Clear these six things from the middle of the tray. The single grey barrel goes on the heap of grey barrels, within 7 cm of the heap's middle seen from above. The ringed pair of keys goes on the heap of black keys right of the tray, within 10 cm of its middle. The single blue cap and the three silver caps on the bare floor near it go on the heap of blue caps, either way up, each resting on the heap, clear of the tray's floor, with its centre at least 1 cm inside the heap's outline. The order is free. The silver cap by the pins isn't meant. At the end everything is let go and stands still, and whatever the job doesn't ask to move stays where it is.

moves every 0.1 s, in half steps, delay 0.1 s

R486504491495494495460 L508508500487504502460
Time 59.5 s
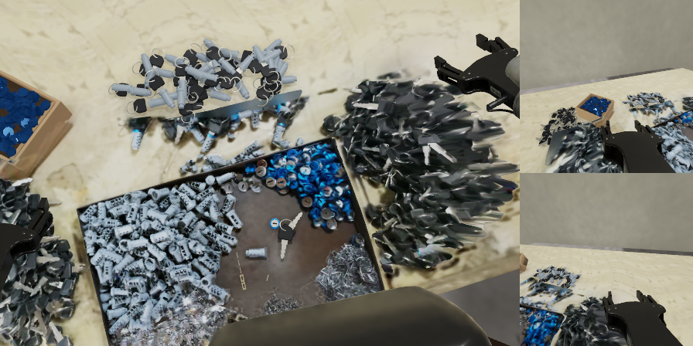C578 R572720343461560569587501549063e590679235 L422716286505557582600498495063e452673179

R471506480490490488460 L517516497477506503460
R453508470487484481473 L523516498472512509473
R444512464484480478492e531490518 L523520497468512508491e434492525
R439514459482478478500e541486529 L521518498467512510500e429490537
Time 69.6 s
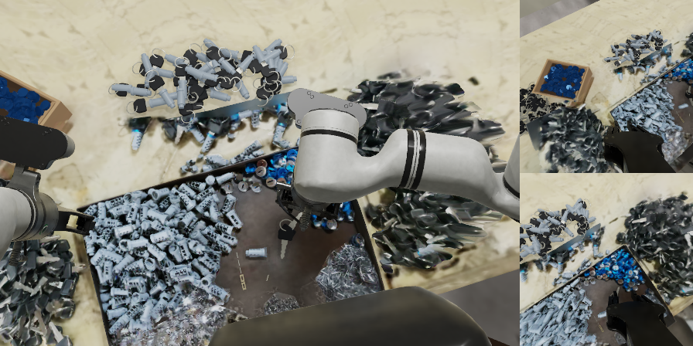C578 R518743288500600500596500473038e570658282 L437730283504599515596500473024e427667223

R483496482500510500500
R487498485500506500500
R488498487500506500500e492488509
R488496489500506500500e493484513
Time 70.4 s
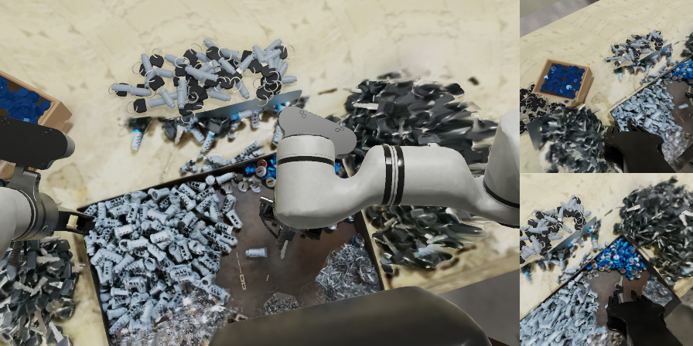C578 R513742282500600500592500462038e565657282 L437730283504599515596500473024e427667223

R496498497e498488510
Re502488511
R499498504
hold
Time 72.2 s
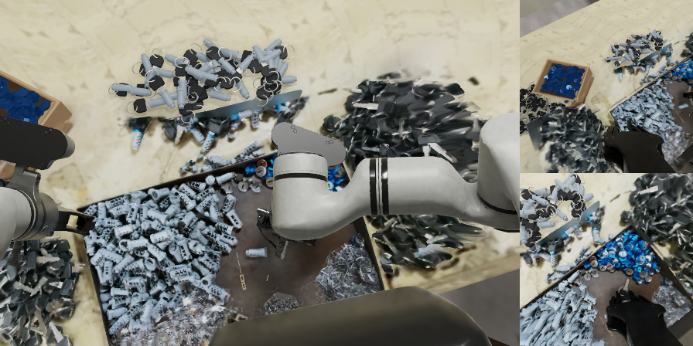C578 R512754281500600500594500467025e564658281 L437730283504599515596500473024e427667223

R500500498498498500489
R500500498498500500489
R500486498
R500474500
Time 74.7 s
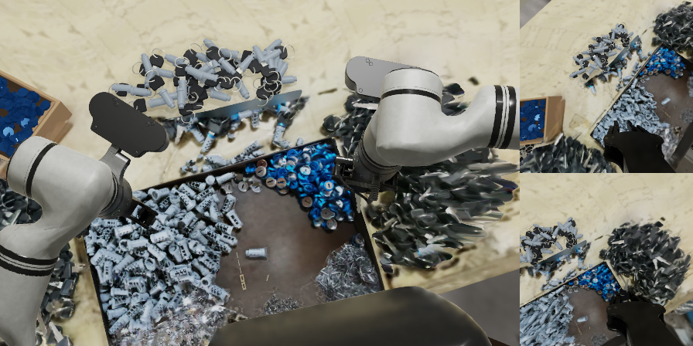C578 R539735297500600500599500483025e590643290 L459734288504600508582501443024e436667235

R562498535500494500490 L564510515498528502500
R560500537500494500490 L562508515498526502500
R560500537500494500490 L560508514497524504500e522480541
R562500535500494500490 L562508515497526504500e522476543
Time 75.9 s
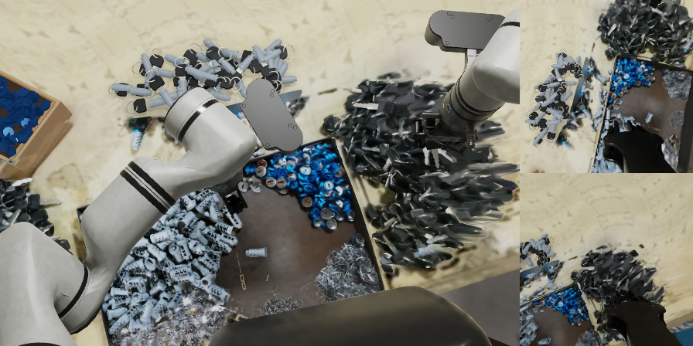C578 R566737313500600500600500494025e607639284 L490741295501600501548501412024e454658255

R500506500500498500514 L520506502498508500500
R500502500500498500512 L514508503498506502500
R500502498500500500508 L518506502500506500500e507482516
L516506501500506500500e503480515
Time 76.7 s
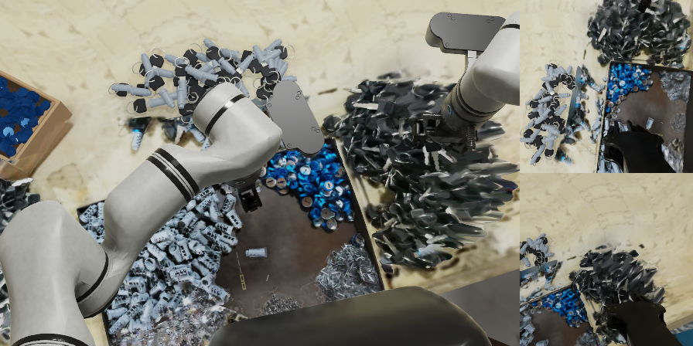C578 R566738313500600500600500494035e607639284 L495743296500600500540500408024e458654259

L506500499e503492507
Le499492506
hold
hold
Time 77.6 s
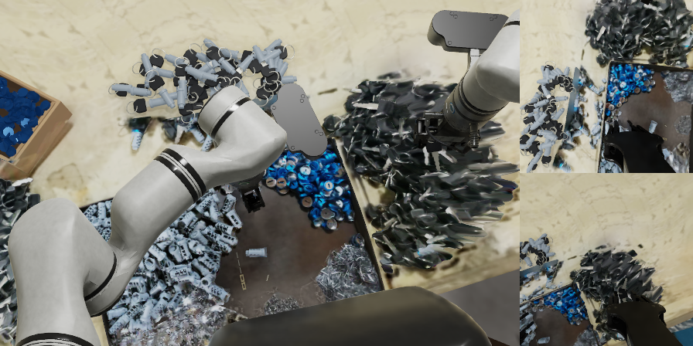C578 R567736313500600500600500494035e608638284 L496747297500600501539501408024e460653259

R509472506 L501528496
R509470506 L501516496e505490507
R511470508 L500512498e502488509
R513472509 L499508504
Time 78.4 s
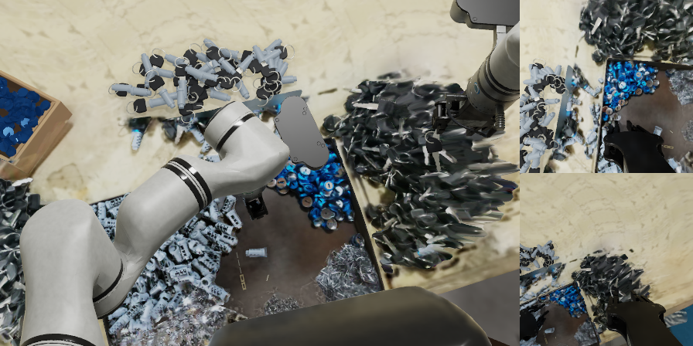C578 R571725315500600500600500494035e612631284 L498753295501600501539501408023e461654259

R516470509 L500504467e483496503
R516470511 L500504467e483492505
R518472512 L502502470
R518472512 L504502470
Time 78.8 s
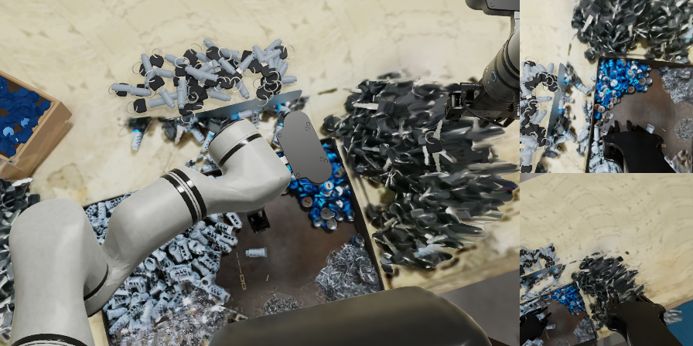C578 R574719317500600500600500495035e614627283 L499753290500600501539501408023e458654259

R520472512 L497488485498506502500
R520472512 L491474502498512502500
R514478509 L491476514500510500500
R509484506 L495486513
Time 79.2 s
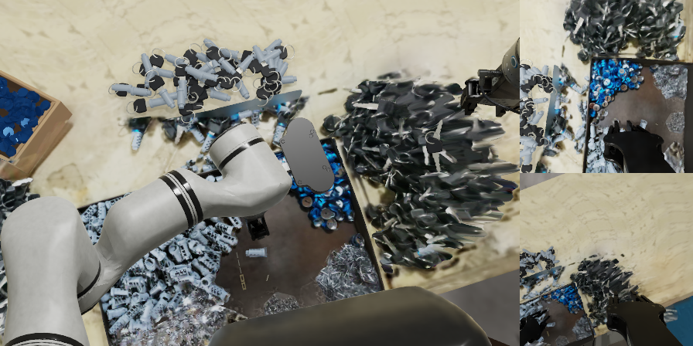C578 R578714319500600500600500494035e615624283 L498750288500600500534500406023e456653259

R507488506 L496492509500504500500e500480512
R507490506e500504500 L496492509500506500500e499478514
R505490505e500504500 L493492513
R508494502 L493494513500504500500
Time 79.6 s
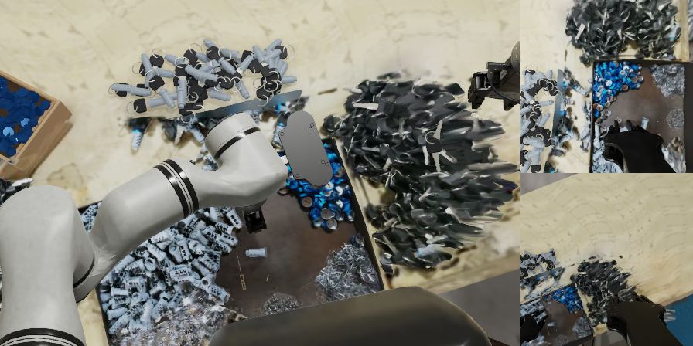C578 R579711320500600501600500494035e616623282 L498748290500600500531500405023e455650261

R504496501 L496496507
R502496502 L499498504
R500498502
hold
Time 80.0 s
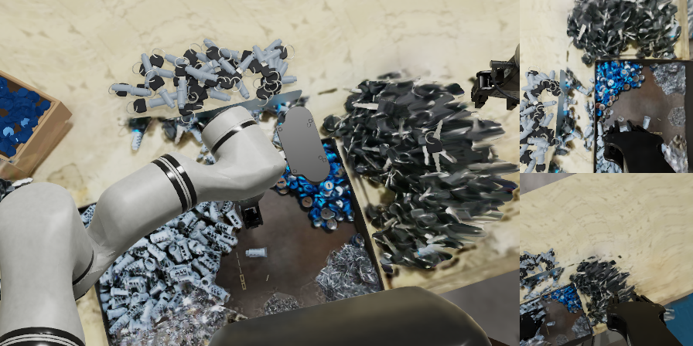C578 R580711320500600500600500494035e616623282 L497748291500600500529500404023e456649262

hold
L504508499
L506518499
L507526495
L503530496
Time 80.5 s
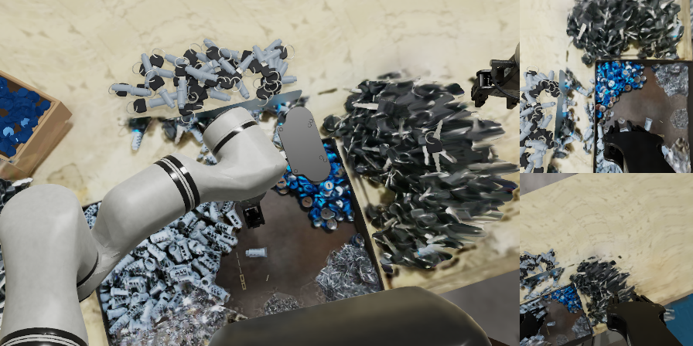C578 R580711320500600500600500494035e616623282 L497750291500600500530500404023e457650261

L501524496
L499518496
L499512496500500500486
L499506496500500502486e503490507
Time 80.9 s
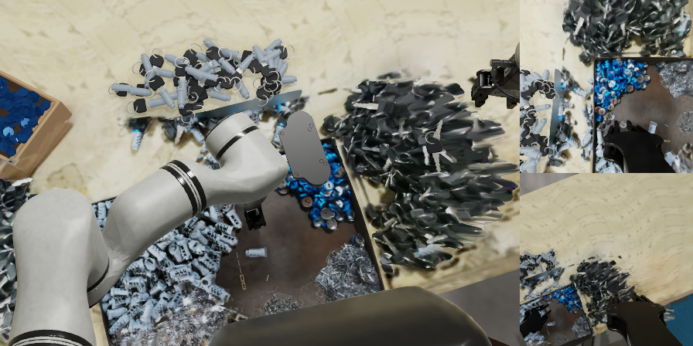C578 R580711320500600501600500494035e616623282 L498754291500600501529500404021e459651260

L501502496498500500491e504486509
L501502496498500500494
L498492498500500500494
L498480498500500502494
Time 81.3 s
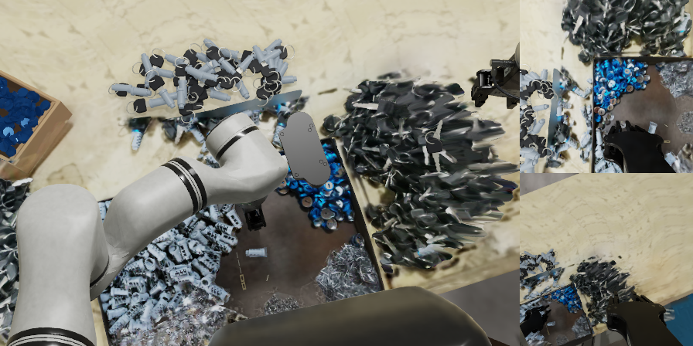C578 R580711320500600501600500494035e616623282 L498754291501600500529500404016e459649262

L498464498
L500450500
L500458502
L498470502
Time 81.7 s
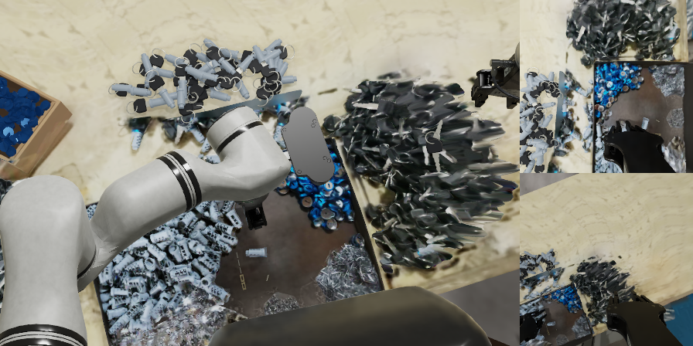C578 R580711320500600501600500494035e616623282 L498746291500600500530500404016e456646263

L498484500
L500494500
hold
hold
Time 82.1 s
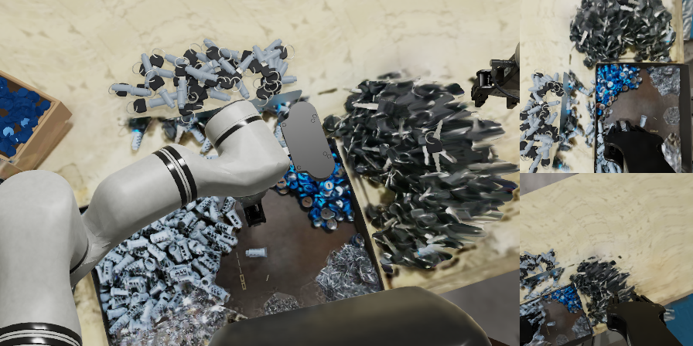C578 R580711320500600501600500494035e616623282 L498744291500600500530500404016e455645264

hold
L516500509503494496490
L531500520506488493490
L551500531508482489490
L560500537511478488490
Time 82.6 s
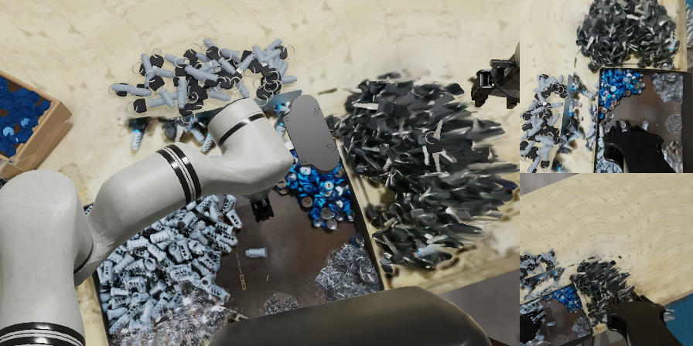C578 R580711320500600501600500494035e616623282 L502744294503600503536502407016e457645264

L555500531508482489490
L555500531508482491490
L558500536508478489490
L557500532508482489490
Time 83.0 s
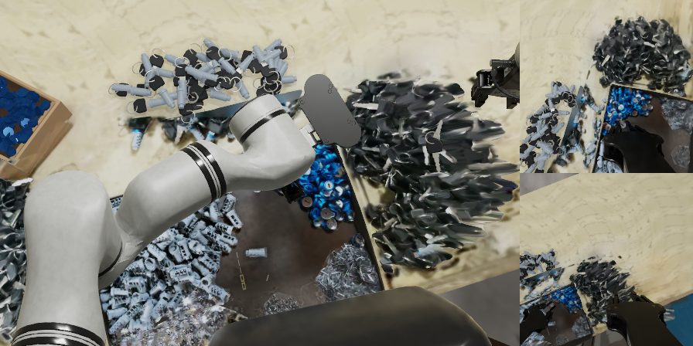C578 R580711320500600501600500494035e616623282 L512744302509599510551504414016e463646264

L544500525508484491490
L539500520506488493490
L533502519505490495490e526488503
L528500514505490495490e522486504
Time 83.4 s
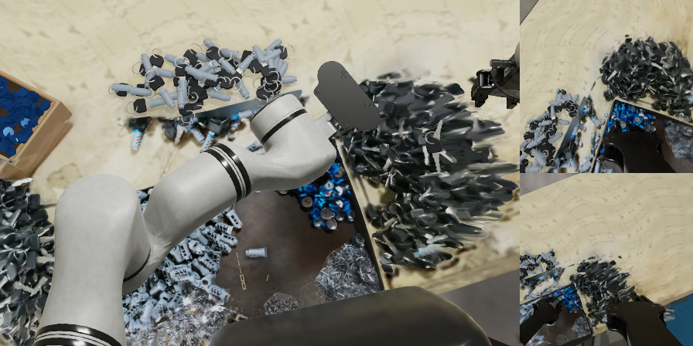C578 R580711320500600501600500494035e616623282 L521744307513598516561505421016e469646263

L522500511503494496490
L513502507
L514504503
L513506505500500498490
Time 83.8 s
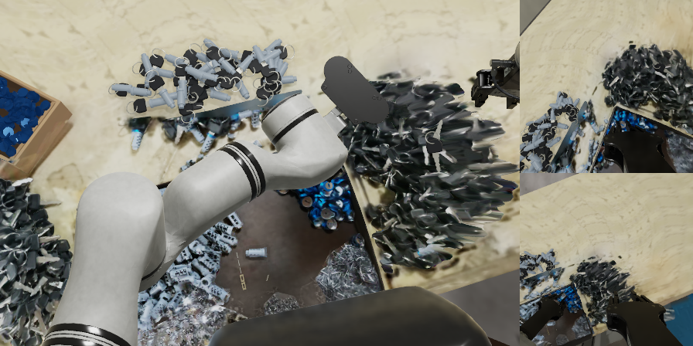C578 R580711320500600501600500494035e616623282 L524744310514597519564506424016e473644263

L515506505
L515506505
L516506503
L510504500500500498514e510492502
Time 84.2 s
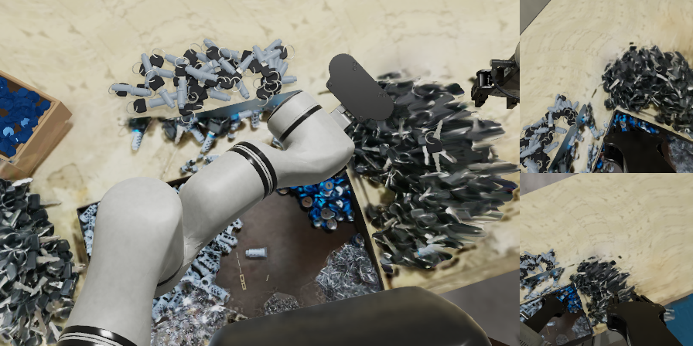C578 R580711320500600501600500494035e616623282 L526745311514597519565505424016e477644262

L507502497500500498508e501490504
L502500502502500500505
hold
hold
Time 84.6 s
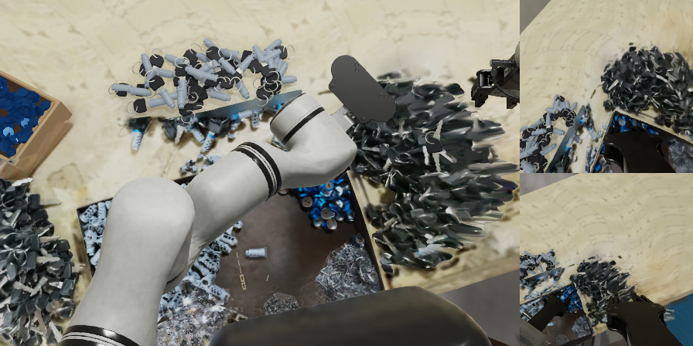C578 R580711320500600501600500494035e616623282 L527746311515597519565505424024e478643263

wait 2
L493488494496494501500
L486476491493490503500
L460482488491482504500
L439494478489476506500
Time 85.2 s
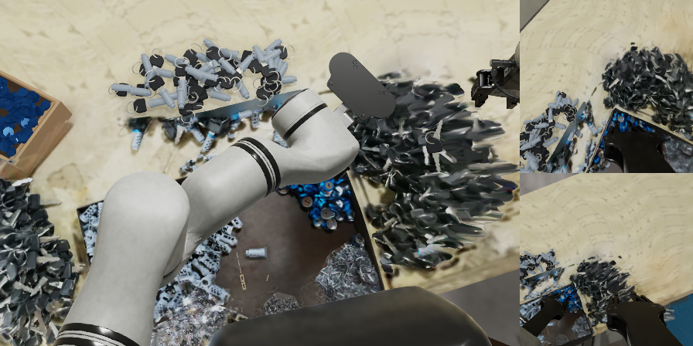C578 R580711320500600501600500494035e616623282 L525743309513598517569504427024e476642264

L448502483491484506500
L450504484491484506500
L446504477489478506500
L449504481491482506500
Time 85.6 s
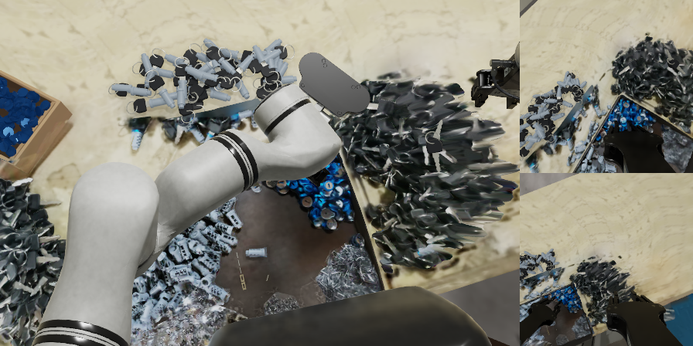C578 R580711320500600501600500494035e616623282 L515743305507599511578501438024e471641265

L458502485491486504500
L463502482491486502500
L462502486493486503500
L468502487493490503500e487490505
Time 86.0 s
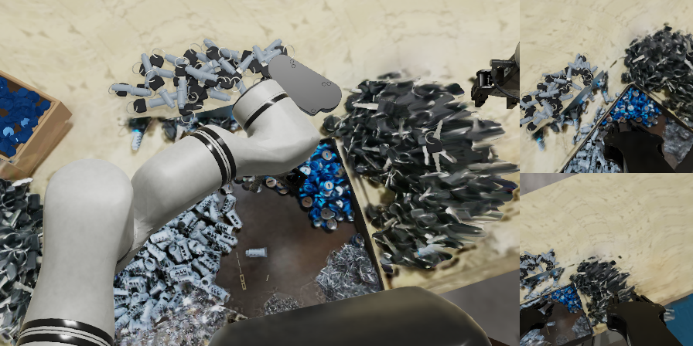C578 R580711320500600501600500494035e616623282 L507743301503600506584500446024e466640266

L475502491495490503500e493488505
L488498500498494502500
L490500498498498502500
L487500495498496502500
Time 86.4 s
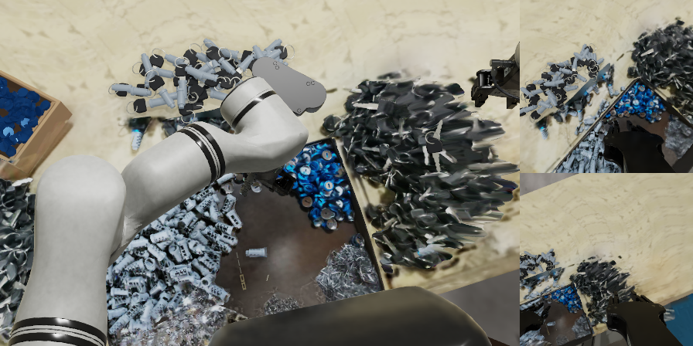C578 R580711320500600501600500494035e616623282 L503744300502600502587500450024e464639266

L487500495498494502500
L483502494498494502500
L483502494498494502500
L485502495498494502500
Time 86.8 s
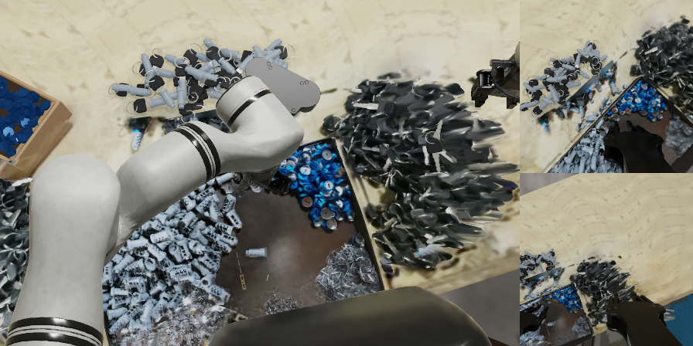C578 R580711320500600501600500494035e616623282 L501744299501600501588500453024e463639267

L490500498
L495500497
L496500499
L496502499
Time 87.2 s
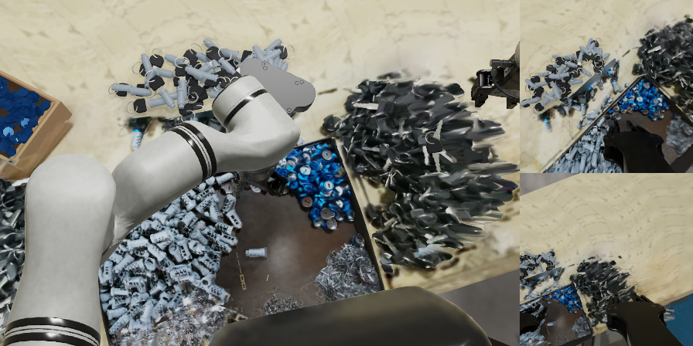C578 R580711320500600501600500494035e616623282 L500744298501600501589500454024e462639267

L494502499
L496502499
hold
hold
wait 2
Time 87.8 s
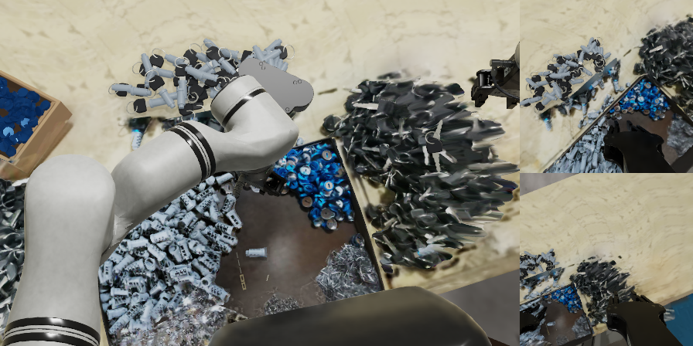C578 R580711320500600501600500494035e616623282 L500744298500600500589500455024e462639266

L500510498
L498520498
L500532500
L500538500
L502534498
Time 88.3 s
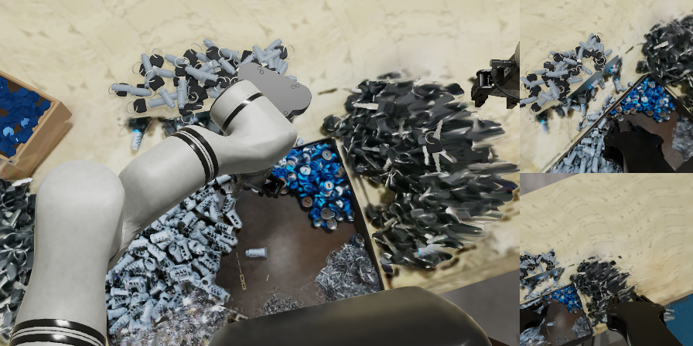C578 R580711320500600501600500494035e616623282 L499748298500600500589500455024e464642265

L502526498
L504520501
L502516500
L504508499500500500486
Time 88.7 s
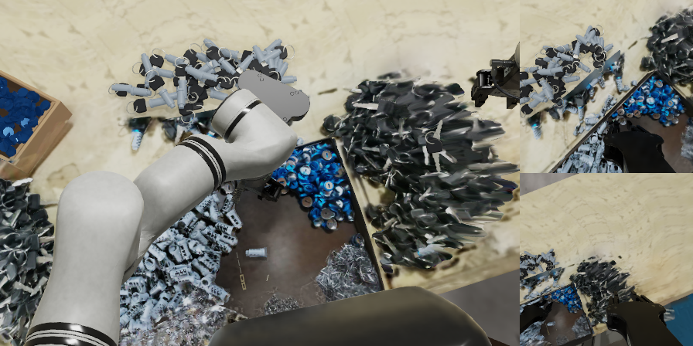C578 R580711320500600501600500494035e616623282 L499754298500600500589500455024e467645264

L504502499500500500486
L504500501500500500491
L502498502500500500495
L504488503500500500495
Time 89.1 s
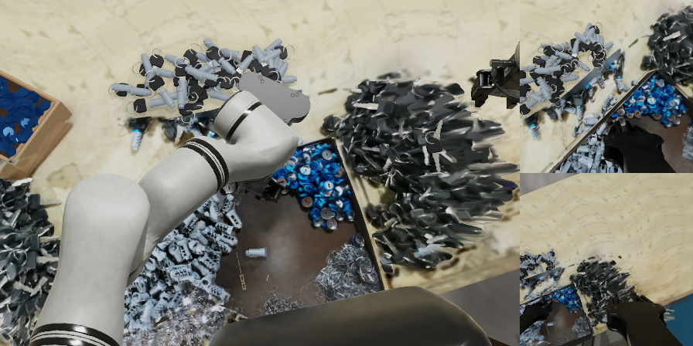C578 R580711320500600501600500494035e616623282 L499754298500600500589500455015e467645264

L504478501500500498494
L501460504
L495450505500500500504e476458520
L494458507e485462515
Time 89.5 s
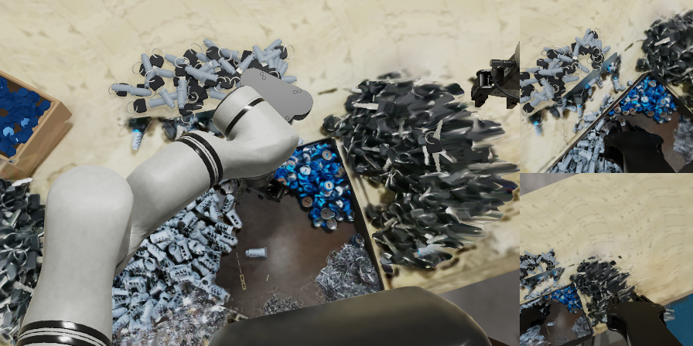C578 R580711320500600501600500494035e616623282 L500749297501600499589499455015e465642265

L499468506
L498484502
L499494504502500500490
L500498502502500500504
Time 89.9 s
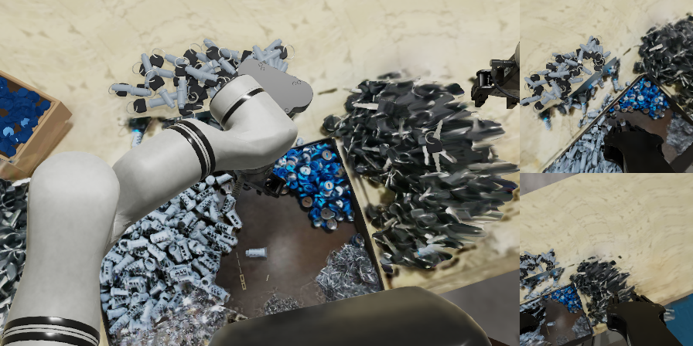C578 R580711320500600501600500494035e616623282 L500744298501600500589499455015e462638267

hold
L499498504
L499498504
L499500504
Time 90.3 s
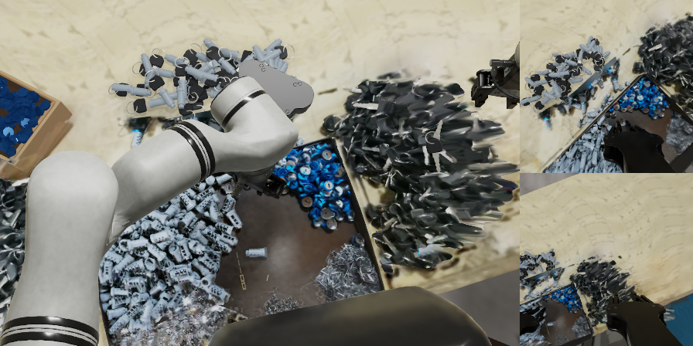C578 R580711320500600501600500494035e616623282 L500744297500600500589500454015e462637267

hold
hold
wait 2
L515500507502500498500
L528500514505500497500
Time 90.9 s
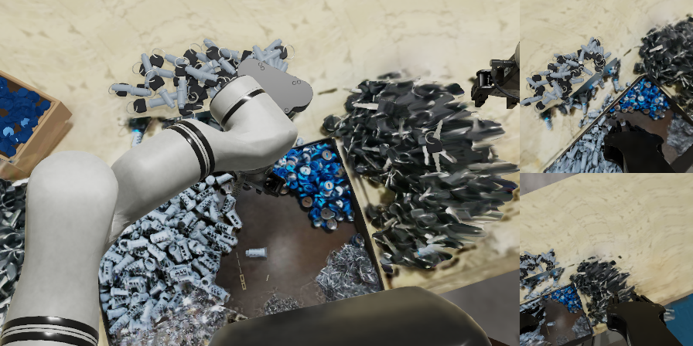C578 R580711320500600501600500494035e616623282 L500744298500600501589500455015e463638267

L551500521509500494500
L560502524512500492490
L557502522512502492504
L528500512507500497500
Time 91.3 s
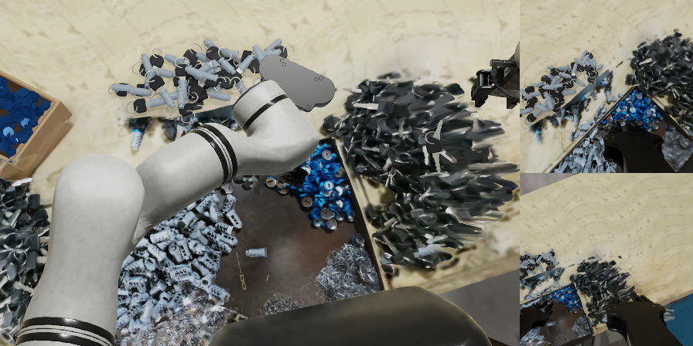C578 R580711320500600501600500494035e616623282 L509744303504600508589499455015e468638267

L522502511505500497500
L526504513505500497500
L531502510505500497500
L525502507505500497500
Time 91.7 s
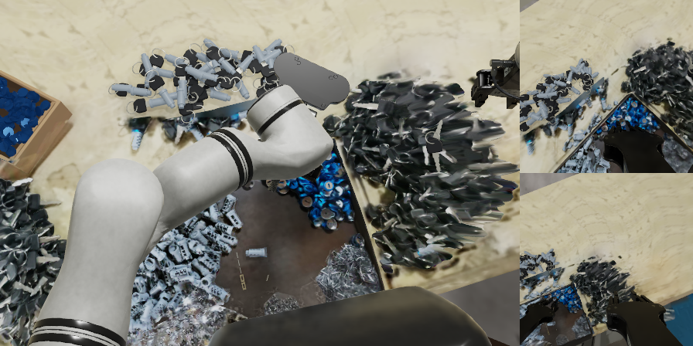C578 R580711320500600501600500494035e616623282 L515744306506599512589500454015e471639266

L519502506
L509500504
L510502502
L512506502
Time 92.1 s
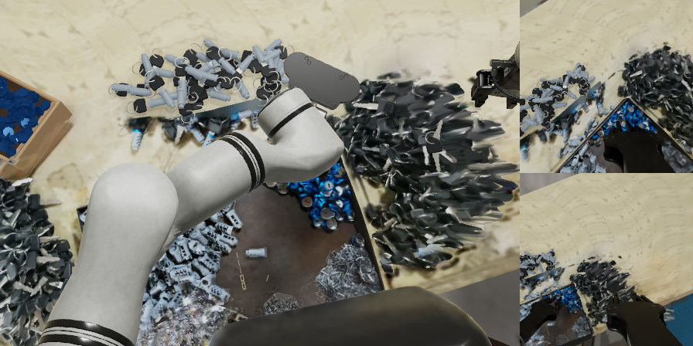C578 R580711320500600501600500494035e616623282 L517745307507599514589500454015e474639265

L514508501
L514508501
L510504500
L507502497500500498514e504492501
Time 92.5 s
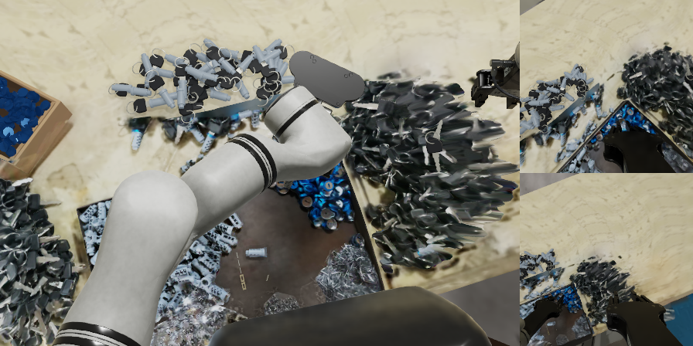C578 R580711320500600501600500494035e616623282 L519746308507599514589500454015e477640264

L504502499500500498509
L500500502500498500505
hold
hold
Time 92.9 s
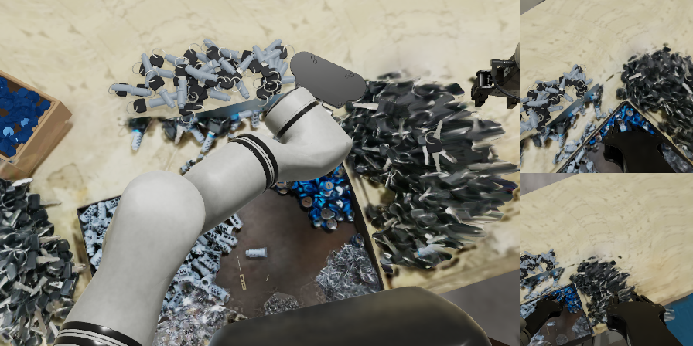C578 R580711320500600501600500494035e616623282 L520746308508599514589499454024e478640264

hold
hold
hold
hold
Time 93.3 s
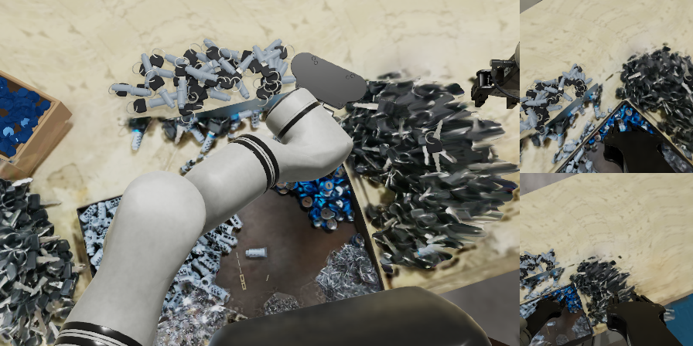C578 R580711320500600501600500494035e616623282 L520746308508599514589499455024e478639264

hold
L489488496498500502500
L479476492495500503500
L453482489493500505500
L435496481493500505500
L429502477491498504500
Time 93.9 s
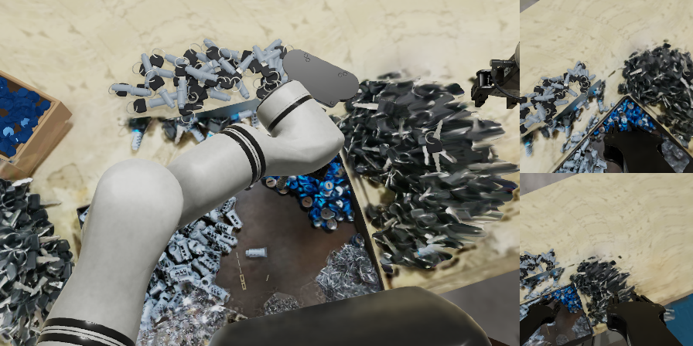C578 R580711320500600501600500494035e616623282 L514743305506599510589499454024e473637266

L435502481491500504500
L444502483493500505500
L455502483493498503500
L464502487495498503500
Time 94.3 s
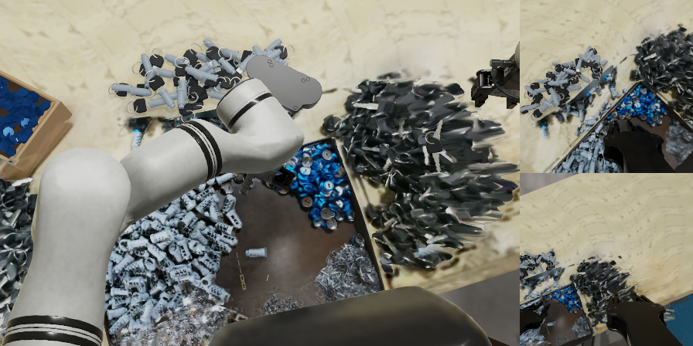C578 R580711320500600501600500494035e616623282 L503743301503600504589500454024e463636268

L469502490
L481502492e480510496
L482500496498500502500e485512495
L485500495
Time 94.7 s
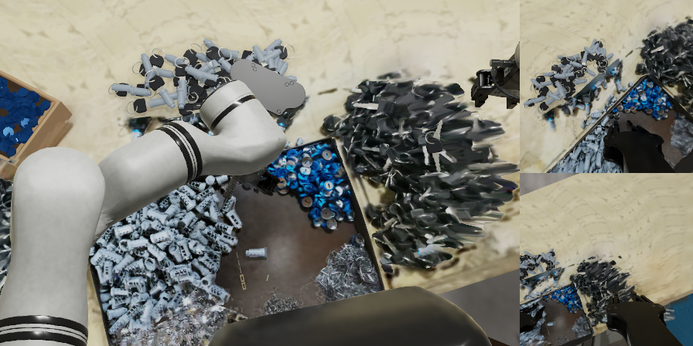C578 R580711320500600501600500494035e616623282 L497744299501600503589500454024e459636268

L485502495
L485502495498500500500
L485502495
L487500495498498502500
